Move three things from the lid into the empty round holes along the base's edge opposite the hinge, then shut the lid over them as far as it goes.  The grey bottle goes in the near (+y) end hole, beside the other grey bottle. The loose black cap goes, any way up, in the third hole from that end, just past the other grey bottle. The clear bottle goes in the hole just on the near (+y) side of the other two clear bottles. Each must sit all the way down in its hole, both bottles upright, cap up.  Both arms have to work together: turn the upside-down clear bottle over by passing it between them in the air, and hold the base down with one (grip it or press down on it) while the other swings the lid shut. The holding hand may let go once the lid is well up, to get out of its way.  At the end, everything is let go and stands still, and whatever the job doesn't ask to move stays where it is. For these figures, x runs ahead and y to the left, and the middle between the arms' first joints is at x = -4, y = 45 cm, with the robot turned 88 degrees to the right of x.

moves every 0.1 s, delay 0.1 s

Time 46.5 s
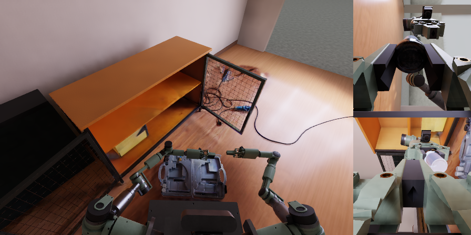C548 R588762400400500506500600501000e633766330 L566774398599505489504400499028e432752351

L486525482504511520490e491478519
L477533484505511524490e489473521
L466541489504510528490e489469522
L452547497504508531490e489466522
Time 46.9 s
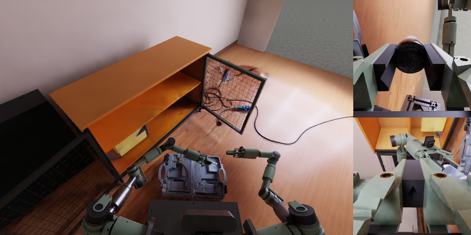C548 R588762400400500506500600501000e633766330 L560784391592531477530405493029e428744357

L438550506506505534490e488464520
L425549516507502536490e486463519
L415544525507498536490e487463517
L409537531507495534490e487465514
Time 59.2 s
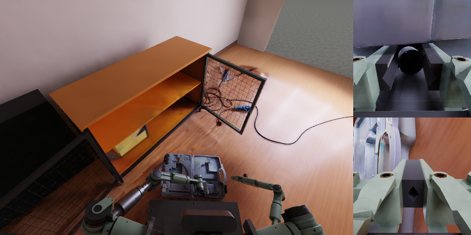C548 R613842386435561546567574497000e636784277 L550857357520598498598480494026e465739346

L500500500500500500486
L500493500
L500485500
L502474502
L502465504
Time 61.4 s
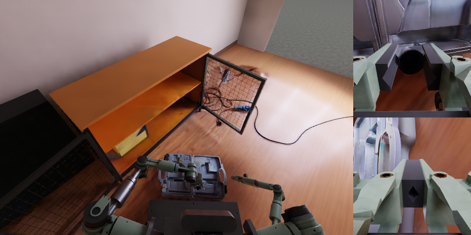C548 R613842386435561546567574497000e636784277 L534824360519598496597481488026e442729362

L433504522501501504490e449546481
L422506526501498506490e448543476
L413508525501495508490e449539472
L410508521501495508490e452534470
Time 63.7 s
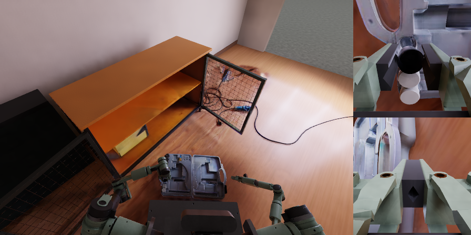C548 R613842386435561546567574497000e636784277 L472833378500600500600500493025e404760342

L500505500
L500504500
L500505500
L500505499
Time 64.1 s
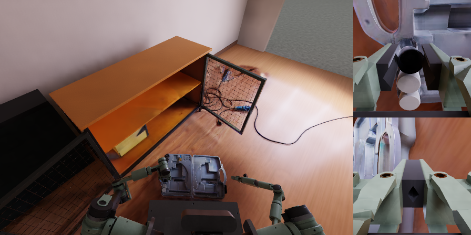C548 R613842386435561546567574497000e636784277 L472836378500600500600500493025e404760342

L500505500
L500504500
L500504500
L500504500
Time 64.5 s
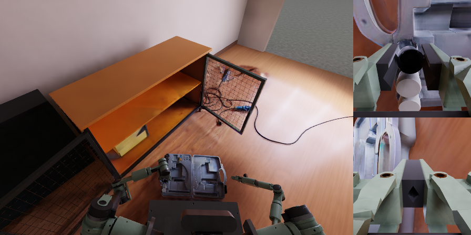C548 R613842386435561546567574497000e636784277 L472838378500600500600500493025e405761341

L500503500
L500503499
L500503499
L500502500
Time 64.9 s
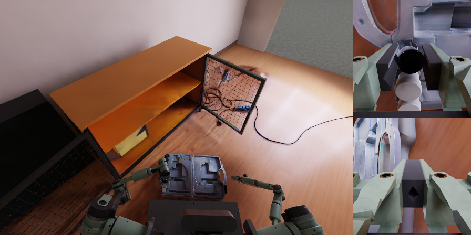C548 R613842386435561546567574497000e636784277 L472839378500600500600500493025e405761341

L500502500
L500503500
L500503500
L500502500
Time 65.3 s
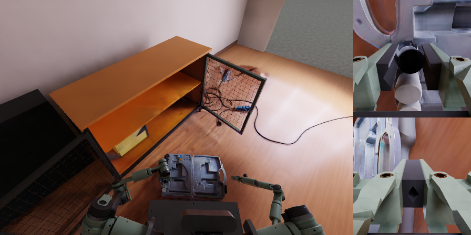C548 R613842386435561546567574497000e636784277 L472840378500600500600500493025e405761341

L500502500
L500502500
L500503500
L500500500
L500500500
L499501500
L500499499
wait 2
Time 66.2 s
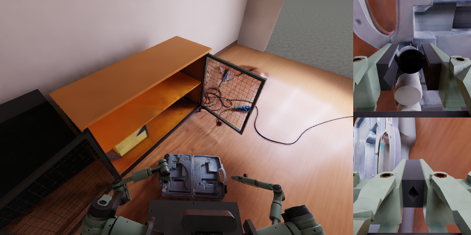C548 R613842386435561546567574497000e636784277 L472841378500600500600500493025e405762340

hold
L500500500500500500514
L500500500500500500510
L500500500500500500508
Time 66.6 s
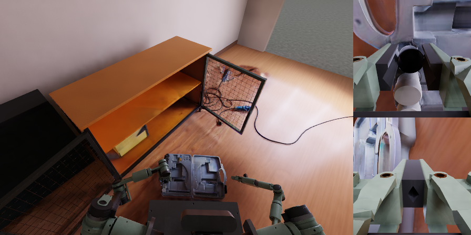C548 R613842386435561546567574497000e636784277 L472841378500600500600500493030e405762340

hold
hold
hold
hold
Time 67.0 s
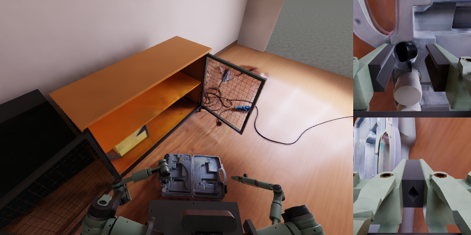C548 R613842386435561546567574497000e636784277 L472841378500600500600500493034e405762340

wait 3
L500501500
L501502500
L500502500
L500503500
L500500500
L500500500
hold
hold
L501497500
L501493500
L502495500500500500506
L503498499500500500506
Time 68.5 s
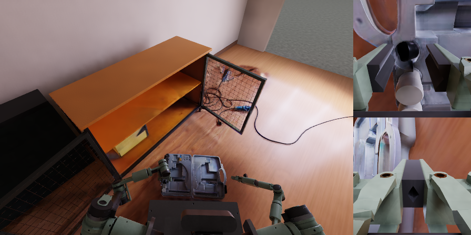C548 R613842386435561546567574497000e636784277 L472841377499600500600501493035e405762340

L503499499500500500505
L502499500
L502500499
L503500499
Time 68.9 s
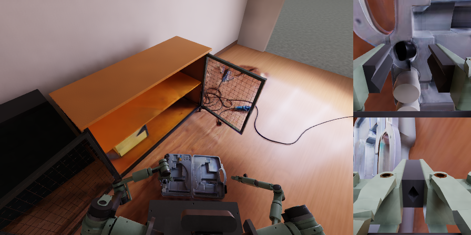C548 R613842386435561546567574497000e636784277 L473840377500600500600500493040e405761341

L502500499
L502499500
L502499500
L502500499
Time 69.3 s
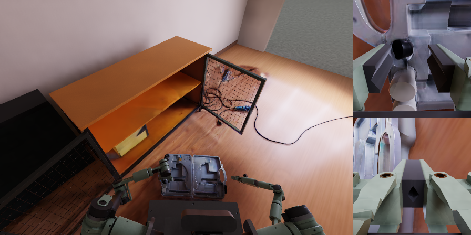C548 R613842386435561546567574497000e636784277 L474840377500600500600500493040e406762341

L502500499
L502499500
L502500499
L502500499
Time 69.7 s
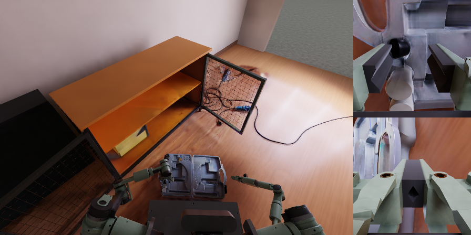C548 R613842386435561546567574497000e636784277 L475839377500600500600500493040e407762341

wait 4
L500501500
L500502500
L500502500
L500502500
L501503500
L501503500
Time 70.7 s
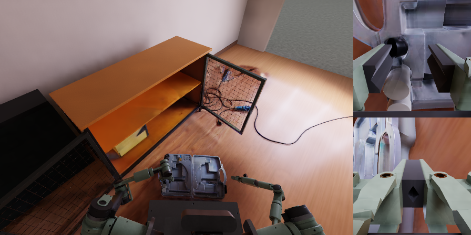C548 R613842386435561546567574497000e636784277 L475840376500600500600500493040e407762341

L500502500
L500502500
L500503500
L500503500
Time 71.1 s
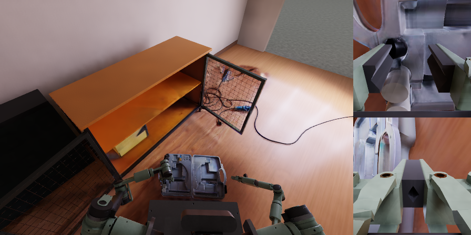C548 R613842386435561546567574497000e636784277 L475841376500600500600500493040e408762341

L500502500
L500502500
L500500500
L500500500
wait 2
L501501500
L502501500
L502500500
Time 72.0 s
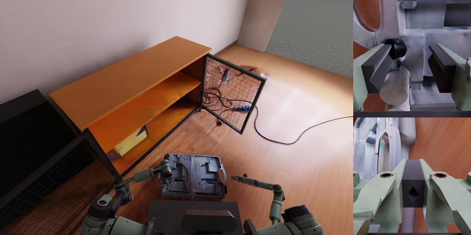C548 R613842386435561546567574497000e636784277 L476841376500600500600500493041e408762340

L503501500
L503501500
L503500500
L503501500
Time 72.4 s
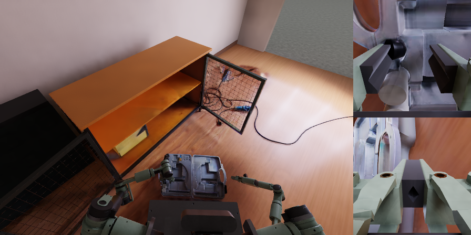C548 R613842386435561546567574497000e636784277 L476841376499600500600501494042e409762341

L504501500
L504501500
L504501500
L503500500
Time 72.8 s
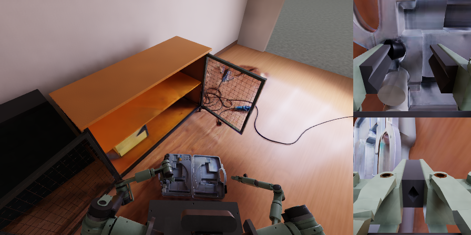C548 R613842386435561546567574497000e636784277 L476841377499600500600501494043e409762341

L502500500
L503501500
L502501500
hold
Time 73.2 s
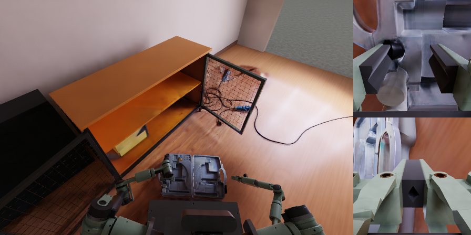C548 R613842386435561546567574497000e636784277 L476841377499600500600501494043e409762341

L502501500
L502501500
L502500500
L502495499
L501491498
L499495499
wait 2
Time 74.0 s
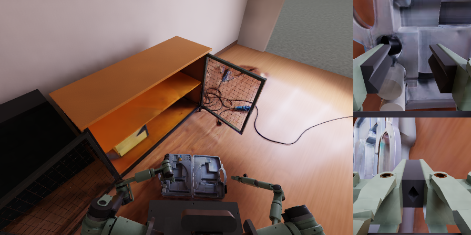C548 R613842386435561546567574497000e636784277 L477840376500600500600500492042e409762341

hold
L500501500
L499502500
L498502500
L498502500
L499502500
L500502500
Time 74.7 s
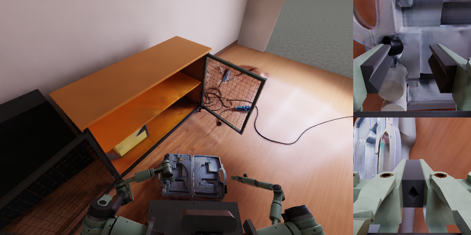C548 R613842386435561546567574497000e636784277 L477840376500600500600500493042e409762341

L500503500
L500503500
L500502500
L500502500
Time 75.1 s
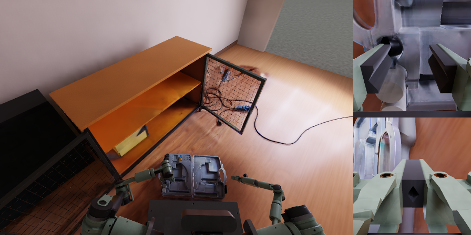C548 R613842386435561546567574497000e636784277 L477841376500600500600500493042e409762340

L500503500
L500503500
L500503500
L500503499
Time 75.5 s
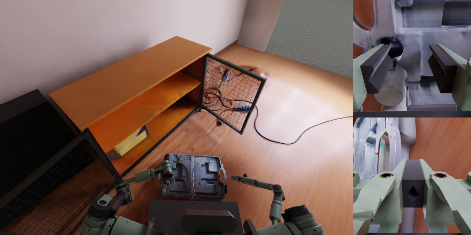C548 R613842386435561546567574497000e636784277 L477842376500600500600500493042e409762340

L500502500
L500500500
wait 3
L501501500
L502501500
L502501500
L502501500
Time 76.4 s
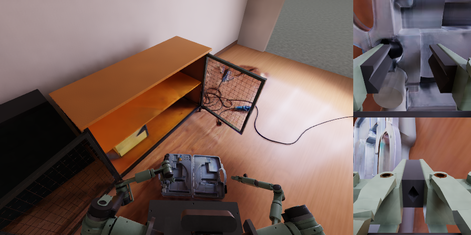C548 R613842386435561546567574497000e636784277 L477842376500600500600500493042e409762340

L503500500
L503501500
L503501500
L504500500
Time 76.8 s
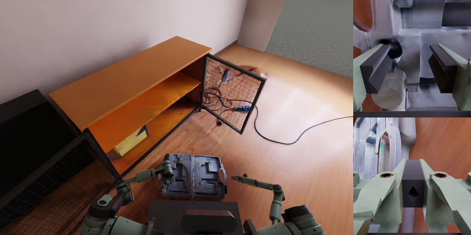C548 R613842386435561546567574497000e636784277 L477843376499600500600501493042e410762340

L504501500
L504501500
L503501500
L503501500
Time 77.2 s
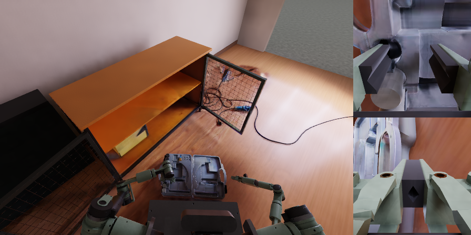C548 R613842386435561546567574497000e636784277 L477843376498600500600502493043e411762340

L503500500
L502500500
L503501500
L503501500
L502500500
L502500500
L504498500
L506495499
L505496499
L503499500
L502499500
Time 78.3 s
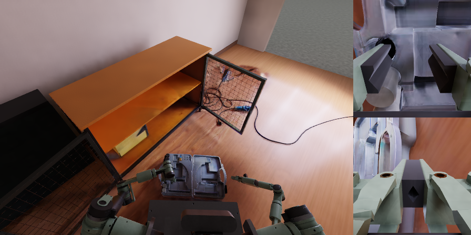C548 R613842386435561546567574497000e636784277 L480842376500600500600500493042e411762341

L502499500
L502500500
L503500500
L502499500
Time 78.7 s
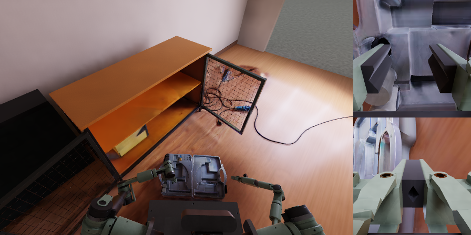C548 R613842386435561546567574497000e636784277 L481842376500600500600500492042e412762341

L502499500
hold
hold
hold
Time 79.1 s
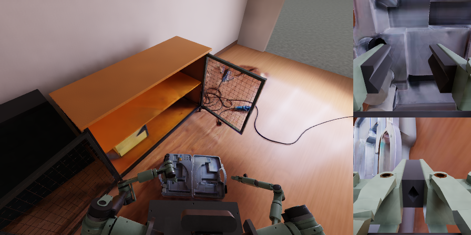C548 R613842386435561546567574497000e636784277 L482842376500600500600500492042e413762341

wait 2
L496496500
L492493500
L491496501
L493500501
L494501501
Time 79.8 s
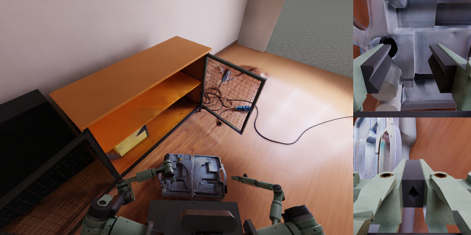C548 R613842386435561546567574497000e636784277 L479840376500600500600500493042e411762341

L494500500
L494500500
L495500500
L496500500
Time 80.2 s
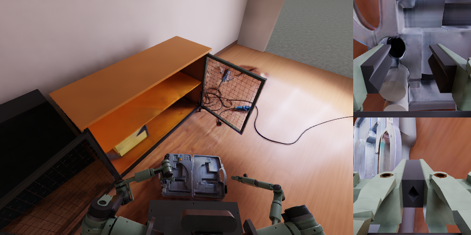C548 R613842386435561546567574497000e636784277 L477840376499600500600501493042e409762341

L496501500
L496500501
L497500501
L497500500
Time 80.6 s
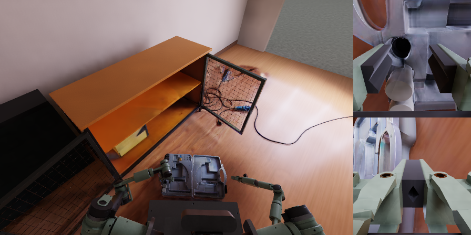C548 R613842386435561546567574497000e636784277 L475840376499600500600501493042e407762341

L497500500
L498500500
L498500500
L498501500
